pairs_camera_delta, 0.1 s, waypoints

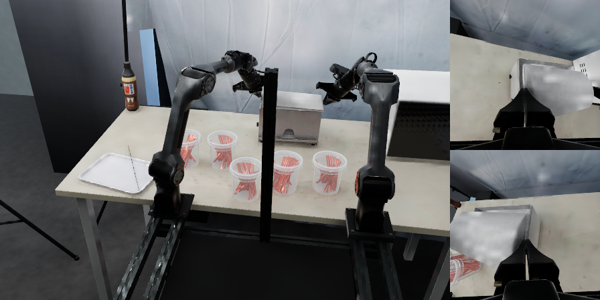R 388 -188 1558, -35 39 85, 93 27 26, 0. L 133 -219 1574, 35 41 84, 94 -18 -30, 0. Camera 836, 0 -86 -52

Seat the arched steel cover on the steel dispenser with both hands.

R: position x=-36 y=-11 z=-2 rotation rx=+0.3 ry=-4.0 rz=+0.3 | L: position x=+30 y=+1 z=-9 rotation rx=+0.1 ry=+4.6 rz=-1.3
